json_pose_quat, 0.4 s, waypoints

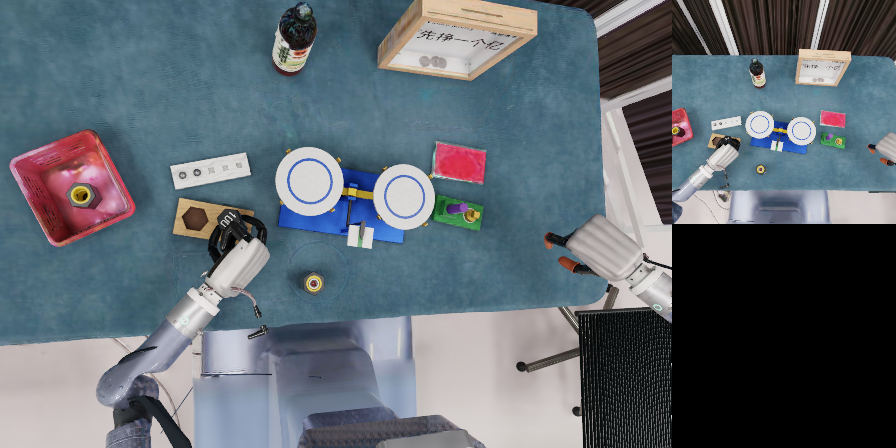R 325 -376 151, -19 18 -97, 72 69 -1, 27, tips -13 97 122, -27 126 139, -29 76 89, -43 78 74, -58 79 61. L 392 221 58, 66 11 -74, 35 -92 18, 39, tips 7 92 124, 26 125 144, 23 80 76, 40 82 68, 57 81 60. Camera 350 246 894, 5 -25 -97, -3 -97 25
{"right": {"position": [0.325, -0.376, 0.151], "rotation": [0.122, -0.389, -0.912, -0.048], "gripper": 0.027, "thumb": [-0.013, 0.097, 0.122], "index": [-0.027, 0.126, 0.139], "middle": [-0.029, 0.076, 0.089], "ring": [-0.043, 0.078, 0.074], "little": [-0.058, 0.079, 0.061]}, "left": {"position": [0.392, 0.221, 0.058], "rotation": [0.018, 0.912, 0.200, 0.358], "gripper": 0.039, "thumb": [0.007, 0.092, 0.124], "index": [0.026, 0.125, 0.144], "middle": [0.023, 0.080, 0.076], "ring": [0.040, 0.082, 0.068], "little": [0.057, 0.081, 0.060]}}

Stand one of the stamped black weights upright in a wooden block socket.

{"right": {"position": [0.325, -0.375, 0.151], "gripper": 0.032, "thumb": [-0.013, 0.097, 0.121], "index": [-0.027, 0.125, 0.139]}, "left": {"position": [0.396, 0.226, 0.052], "rotation": [0.017, 0.912, 0.194, 0.362], "gripper": 0.000, "thumb": [0.007, 0.091, 0.124], "index": [0.026, 0.126, 0.144]}}
